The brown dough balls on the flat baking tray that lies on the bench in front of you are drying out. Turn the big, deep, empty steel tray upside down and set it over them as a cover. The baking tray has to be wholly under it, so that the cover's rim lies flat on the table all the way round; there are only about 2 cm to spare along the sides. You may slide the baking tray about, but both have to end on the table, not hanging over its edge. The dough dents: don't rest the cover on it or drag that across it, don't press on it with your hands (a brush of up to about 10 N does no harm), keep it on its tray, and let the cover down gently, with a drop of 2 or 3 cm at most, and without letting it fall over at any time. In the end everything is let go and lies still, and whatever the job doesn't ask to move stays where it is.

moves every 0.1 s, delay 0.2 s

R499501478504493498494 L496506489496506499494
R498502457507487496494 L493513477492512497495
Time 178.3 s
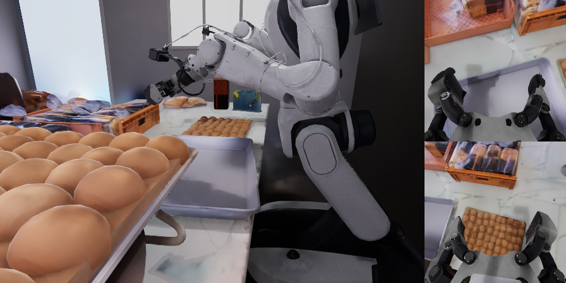C518 R488508622417555499498499600121e606509627 L451537477424557530540506591120e559520409

R497502438510481495488 L488519463488515497489
R497502430512478494491 L488521461487518496492
R497501426513477494487e458478514 L488523461487519496487
R496499426513477494492e446488505 L487522463487519497491
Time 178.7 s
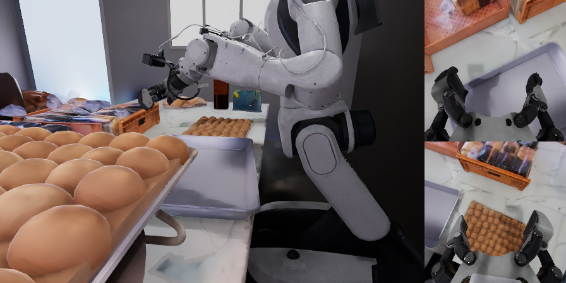C518 R487510600423563487474488596108e598505630 L449544467435566539562515577109e556513402

R495499427513477495488 L488523466486519496488
R494497424512477496491 L489524469486519495492
R494498424511477495487 L490524473487519496488
R495499424511477494491e431476480 L491524475487519496491
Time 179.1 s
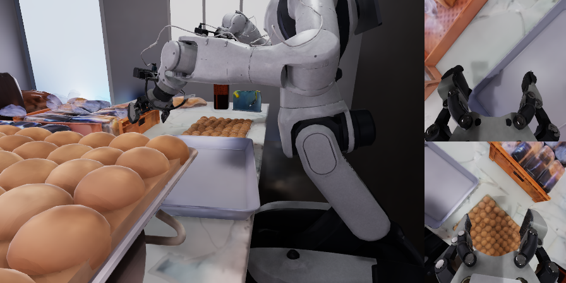C518 R486512571436573477444476579093e576500629 L445554454452577542583524551095e548505397

R495499425512478494488e433455482 L492525479487520496487
R494499429514478495491 L492525481487520496491
R494499429513477495487 L494526486487519496488e469485506
R495500429513477495491 L494525489487519496492e463468501
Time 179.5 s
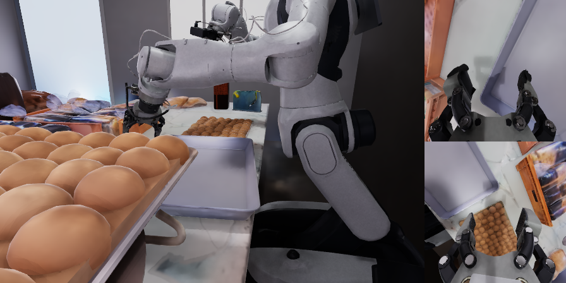C518 R484512540453583471419472552078e549491617 L442565445469587538595526518080e537500398

R495501436512480495489e457460449 L496523488487518496490
R496501442511483496493 L497520488488516496493
R495500456508487497493 L498522493493510498489
R498501466506490497500 L497524493496504499492
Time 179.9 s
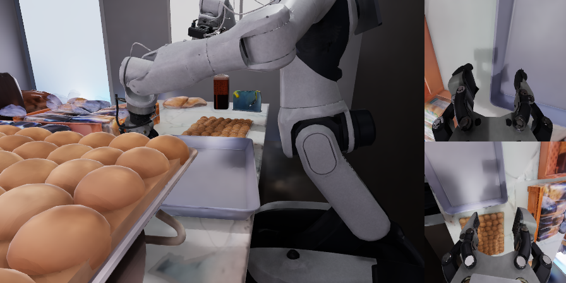C518 R482513514468591473406473521064e531478600 L441575443483594530597521489068e526493400

R498500484503496499500e493481484 L500516498499501499495
R499500495e498487497 L500505500e496495501
R497499502 Le497494499
L499499497
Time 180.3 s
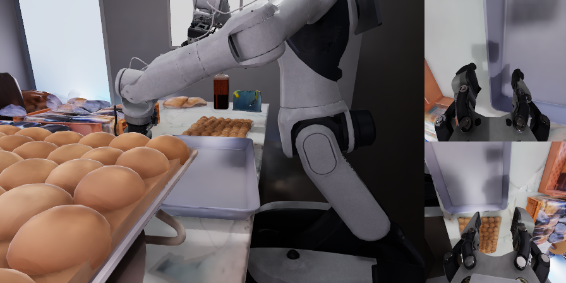C518 R482513505473593475404475511060e526472589 L441581442485595528597520484061e522491403

L499499498
hold
hold
hold
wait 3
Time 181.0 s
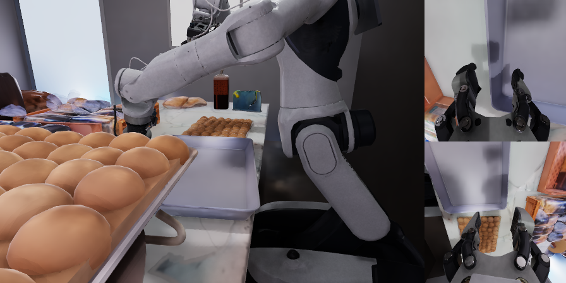C518 R481513506473593475404475511060e526471590 L440581441484595528597520484061e521491404

L497512502
L495523503
L496530507500500500490
L495531508500500500490
L496527508500500499489e486506520
L496522507500500499493e487503518
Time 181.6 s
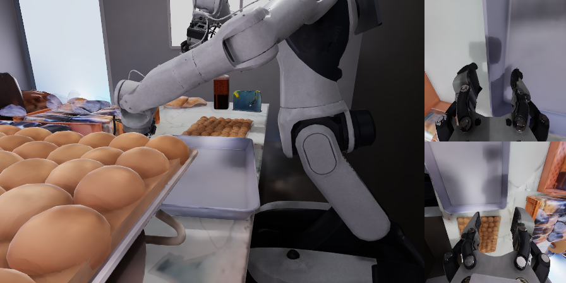C518 R481513506473593475404475511060e526471590 L438591442484595528596521484052e518494409

L497512503499500500460
L499505502499500500460
L500502502500500500466
L500501502500500500473
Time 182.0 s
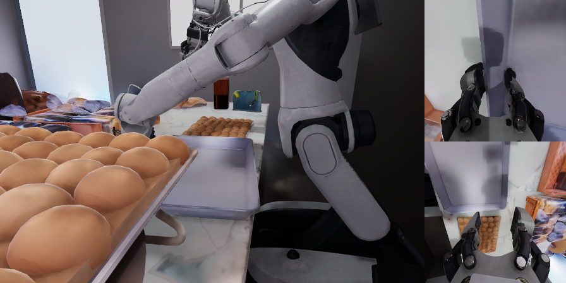C518 R481513506473593475404475511060e526471590 L437597444484595527597520485028e515495414

L500501502500501500473
L500501502500501500473
L500501502
L501501502
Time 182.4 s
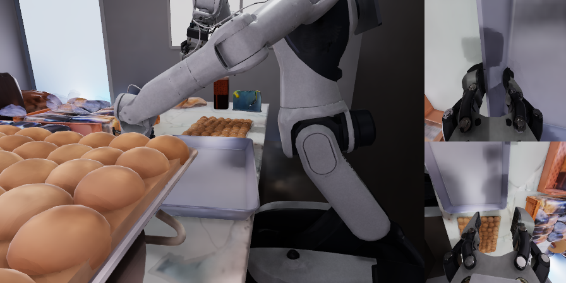C518 R481513506473593475404475511060e526471590 L437597444485595528597520485028e514495414

L501501501
L500501501
hold
hold
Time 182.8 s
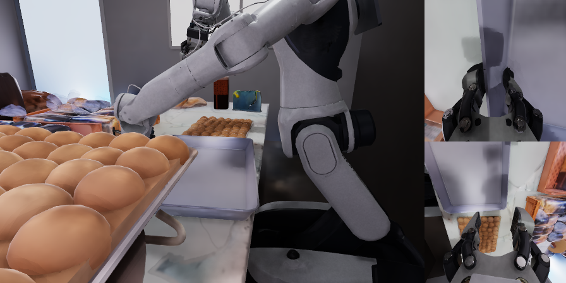C518 R481513506473593475404475511060e526471590 L437597444485595528597520484028e514495414

hold
L502488500
L504475500
L505459498501500501490
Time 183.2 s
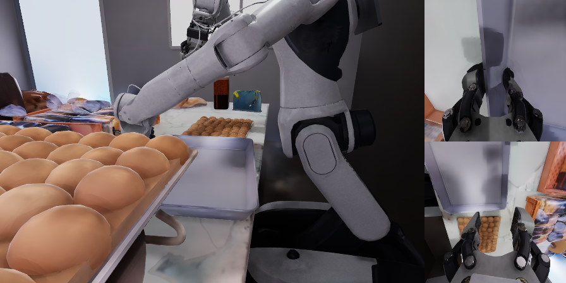C518 R481513506473593475404475511060e526471590 L438596444485595527597520484027e515494412

L506450498501499502476
L511447499501500502478
L514447499501501502481e516467471
L517448498501501501483e517464473
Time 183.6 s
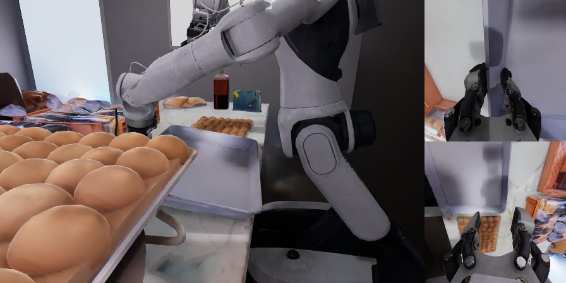C518 R481513506473593475404475511060e526471590 L441579444484595527597521485018e521486402

L519449497500500501485
L523450497500500502487
L525451497500501502489
L526454497500501502491
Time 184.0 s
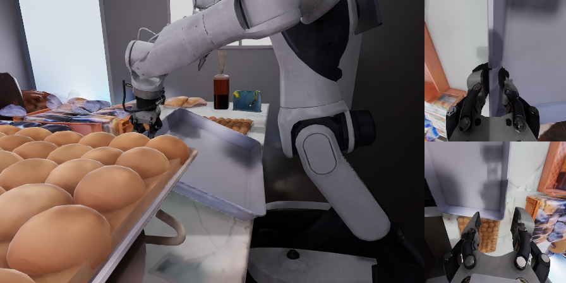C518 R481513506473593475404475511060e526471590 L450560443483595528597521485009e529475392

L527457497500501502493
L526462497501500502494
L523467498501500502495
L512480499
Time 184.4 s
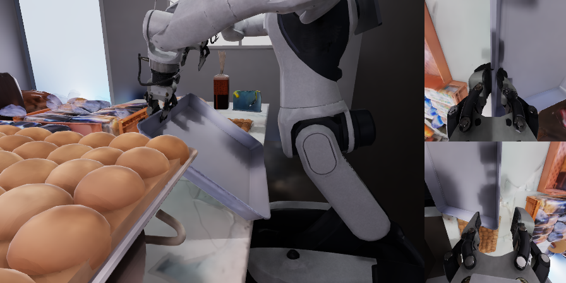C518 R481513506473593475404475511060e526471590 L462544441482595527596522484005e538465385

L502490501
L498495501
L498495501
L498495501
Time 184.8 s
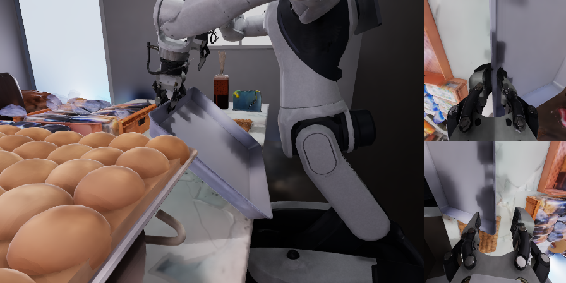C518 R481513506473593475404475511060e526471590 L466541441482594527596523484005e543462383

L498495501
L499496500
L499497500
hold
hold
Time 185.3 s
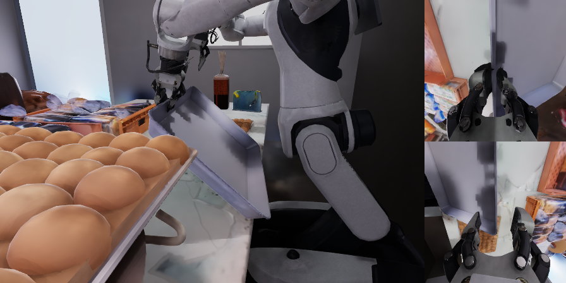C518 R481513506473593475404475511060e526471590 L465539441481594528596524485005e543461383

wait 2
R496518495
R491535491
R491547489501500499478
R491548488501500499478e497505487
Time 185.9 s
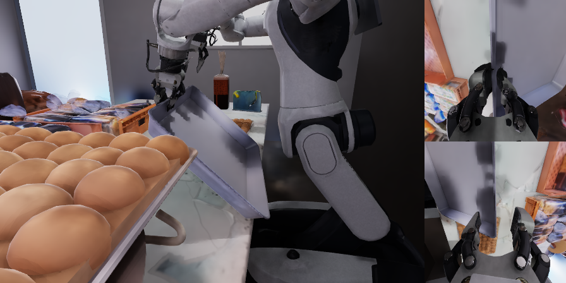C518 R479519504472593475404474512060e525472588 L465539441481594528596524485005e543461383

R493542489500500499477e497500488
R491533494501500500487
R495518496501500500465
R500509498501500499471
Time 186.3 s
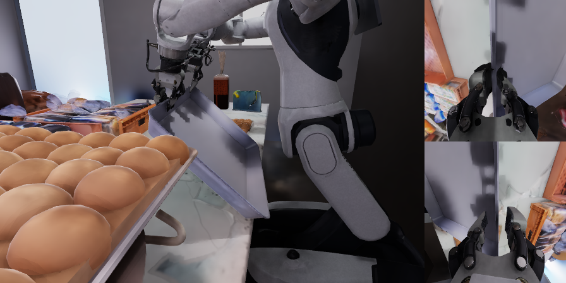C518 R474535500472593475404474512029e525475584 L465539441481594528596524485005e543461383

R501503498500500500485
R500502499e499495500
Re499495500
L501501501
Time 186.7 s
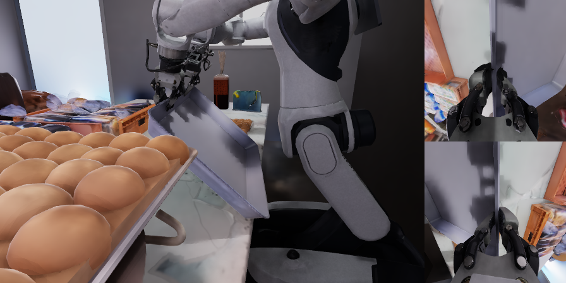C518 R474537499473593475404475512005e524476583 L465539440481594528596524485005e543461383

L501501501
hold
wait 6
R492487501501500507496 L492486502501500507496
R483473502502500514496 L484473503502500514496
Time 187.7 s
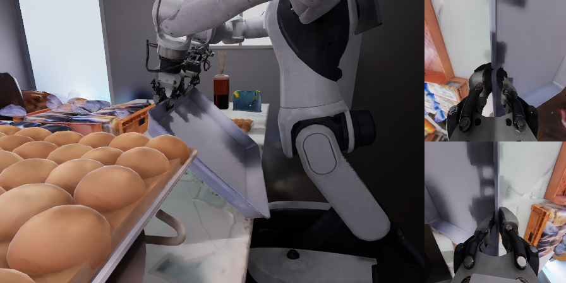C518 R474537499472593475404475512005e524474583 L465539440481594528596524485005e544461383

R475463503502499519496 L476463504502501519496
R472461503502499521496 L472460504502501521496
R472461502502500523496 L472460503502500522495
R472462502502500523496 L472461503502500523495
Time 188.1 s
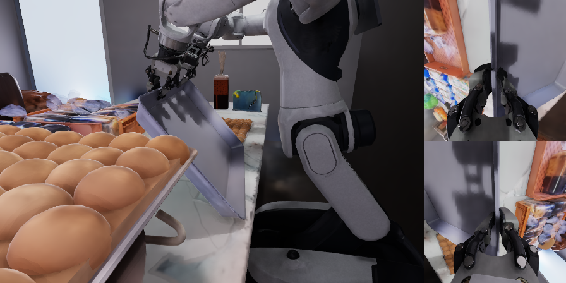C518 R465526501451584479413452510005e524469584 L456527442459586531587547486005e549458382

R472466502502499522496 L472466503502500523495
R472469502503499522496 L472471503503500522496
R470470502503499522496 L471471503502500521495
R468468501503499522496 L469470502502500522495
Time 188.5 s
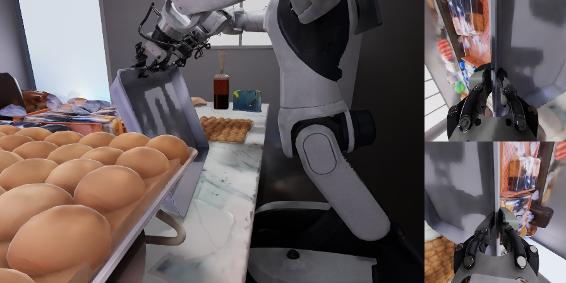C518 R453512502425564482434425508005e524464585 L443512443433566534566574489005e552456381

R468457507502499514496 L467459507501500514496
R469448511501499506496 L467451512501500505496
R478458536499501503496 L474459537501501504496
R491478558499502502496 L485478559500501503496
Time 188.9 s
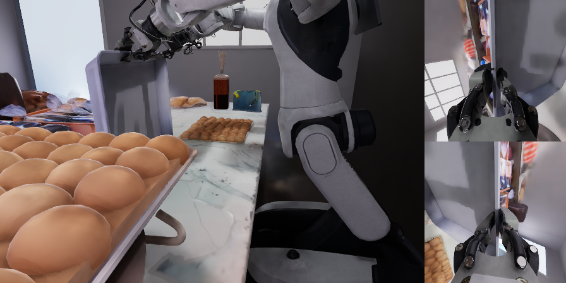C518 R441498505415549483449414504005e526460588 L431498446422552535552585490005e547458383

R502493568e521507558 L497495570
R506494568499501501496e526510557 L500495570500502502496
R509495567498502501496 L503496569500503502496e456530529
R509495568 L504497569e456532536
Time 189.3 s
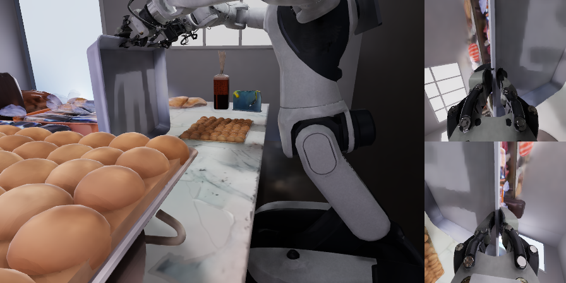C518 R440494531414548485451413506005e533458605 L429493473422550537550586489005e530467390

R510494568500501501496 L506498569501502500496
R511494569500502501496 L506498570
R512494568e544512538 L506498570501502501496
R512495568500502501496e546515533 L506498570
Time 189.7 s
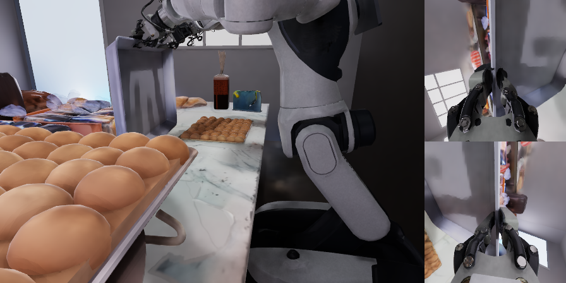C518 R444494559413548487451413508005e549461624 L432493501423550539550586488005e514477406

R512497567 L506499568500501501496
R512497568499502501496 L506499569500501501496
R513497568 L506500569500502501496e482509564
R513498568500502501496 L506501569e487506565
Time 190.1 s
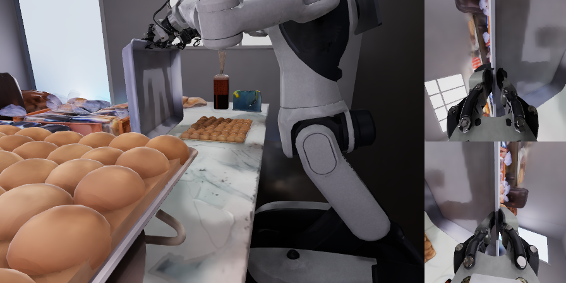C518 R450494588413548489451413508005e567465635 L436494530424550542549586487005e502482429

R512499568500503501496 L507503568500501500496
R512500567e534509507 L506503568
R511500568499502501496e530509505 L506503568499501501496
R512503568 L506504568
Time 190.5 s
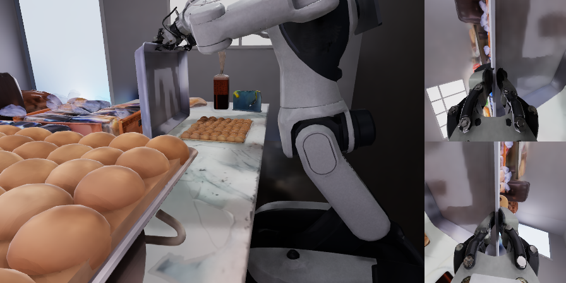C518 R455495616413548491452413509005e583467640 L440495558425550544549586486005e499483455

R511503564499502500496 L506505565499501501496
R511502561 L506504561
R509501550500502501496 L504504550
R507501541 L503503541499500501496
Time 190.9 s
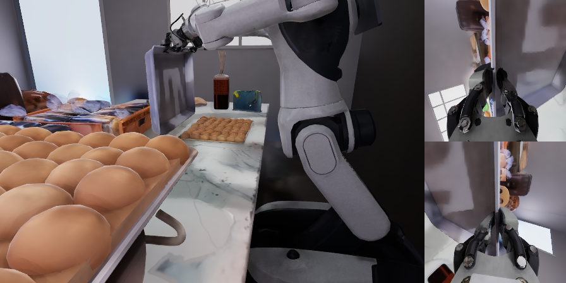C518 R460498639413548493451413511005e591469641 L443497582426550546548586485005e501480476

R503499520 L499501520
R500497505 L498499504
R499496498 L497498498
R499496498 L497498498
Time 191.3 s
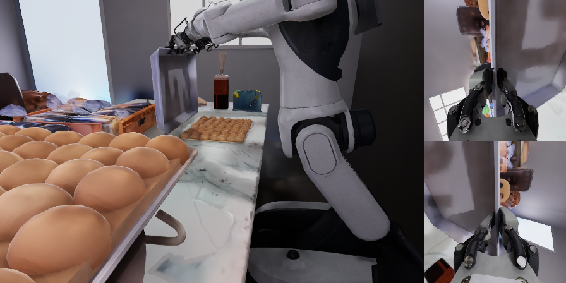C518 R463499653412548495452413511005e594469641 L445498596427550546549586484005e508477490

R499496498 L497498498
R499496498 L497498498
R499497498 L497499498
R499497498 L498500498
R499498499 L498500498
R499498499 L498500498
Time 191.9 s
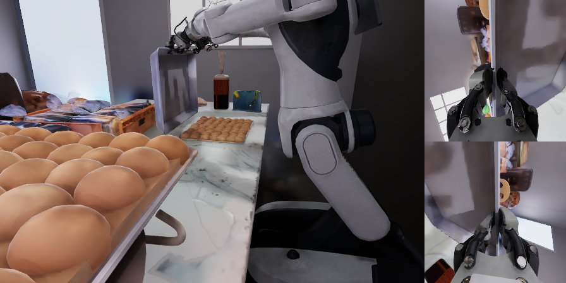C518 R462499653412548495452413512005e594469641 L445498596426549546548586484005e508476490

R499498499 L499500498
L499501499
hold
hold
R502507499 L501509499
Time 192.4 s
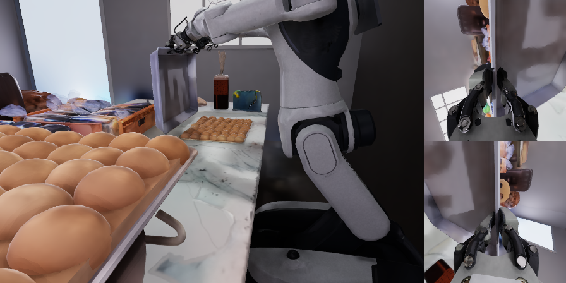C518 R462499653412547494452413511005e594469641 L445498596426549546548587484005e508477490

R505515498500501500496 L502517498
R506521498 L503523498500501499496
R506522498 L503523499
R504518499 L502519499
R503515499500501499496 L502516499500501499496
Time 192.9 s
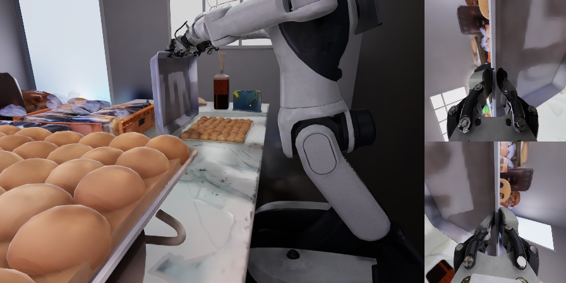C518 R464504652412547495453413512005e595470641 L446504596426549546547587484005e508479489

R502509500 L502509499500501499526
R501505500 L502504499500501499526
R501502501 L516489492500501499519
R501502502 L528477483
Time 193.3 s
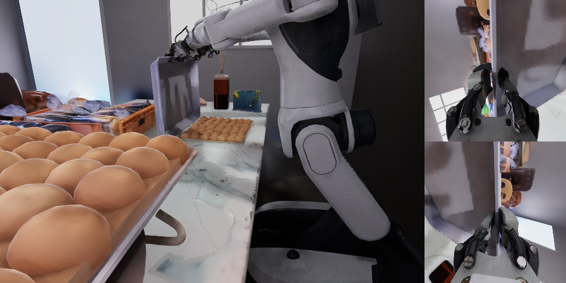C518 R464508651412548495452413512005e595470641 L446507595426549547547587484025e507481486

R501502502 L528464474e484493471
R501502503 L520459465e482489466
R515501499501501505496 L508461453
R530500495502501509496 L504471447
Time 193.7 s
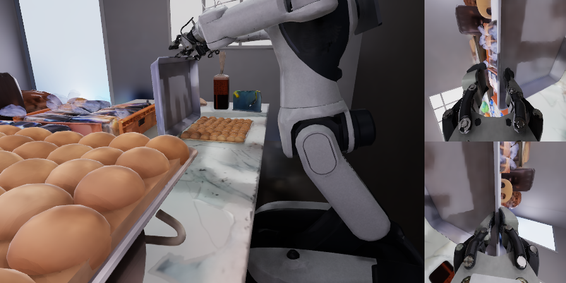C518 R464508651412548495452413512005e599470641 L454495583426550546548586483029e502480476

R547504492503500512496 L499482441501501500520
R555506488504499514496 L497490439501501500520
R560512487504499514496 L494496438500500499527
R560515485504499515496 L493499438500500499517e504496437
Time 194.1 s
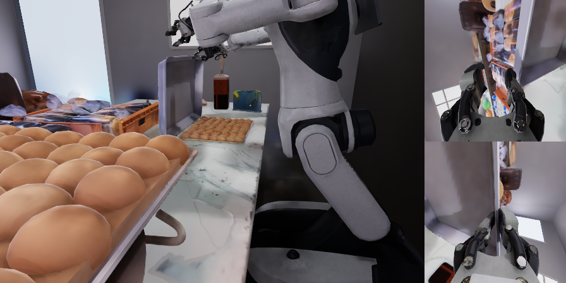C518 R480507648404529497471405508005e613469638 L453486560426549547547587484046e497479455

R559522486504500514496e534482485 L493501441500500500520e508494437
R558526486503500513496e522480488 L492502443500500500513
R557533487502499508496 L494504454500501499513
R556537487501499504496 L495505461500500499508
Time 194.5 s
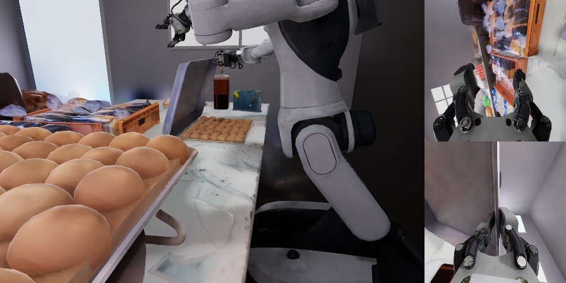C518 R502511642400503498496400501005e629465632 L449485535426549547547587484072e499478433

R553540487 L499504480
R552543488 L501503494
R550549489499501497495 L503502502
R548553489499501496494 L502502501
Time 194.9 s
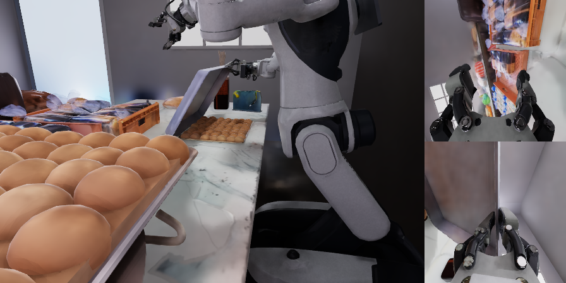C518 R523522637400495496505400498007e635463629 L447486525426549546547587484079e503478421

R543555490499501496493 L502502501
R539552492499501498490e535547468 L502501501
R530545495499501498508 L502501501
R522538497499501498507 Le500494497
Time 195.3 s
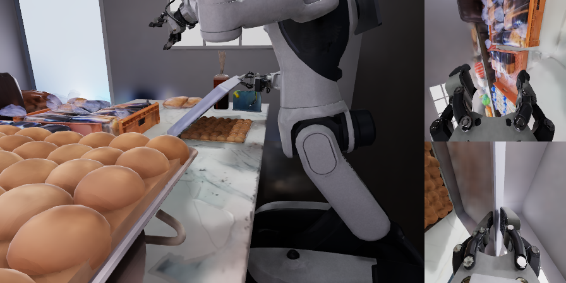C518 R541541632400497496503400498014e642473623 L447487525426549547547587484079e503478421

R523541495499505497529e517532471 Le500493497
R525545495499510496526e520535462
R522545496498514494535
R517541498498516494522
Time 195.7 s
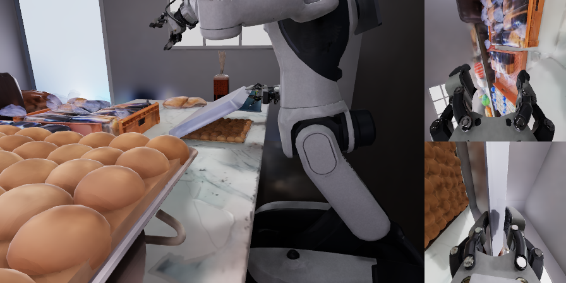C518 R551558630400501502499400499043e649487610 L447487526427549547548586484079e503477421

R511533497499514494521e512526457
R507528497499510494511e509523460
R502513501499506497505
R500504502
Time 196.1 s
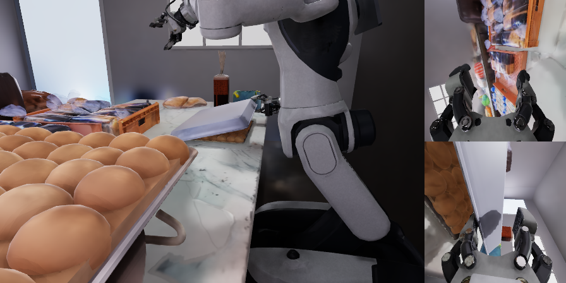C518 R556572628403511521489401502074e654496597 L447487526427549547548586484079e503477421

hold
hold
hold
R501511499499500497507
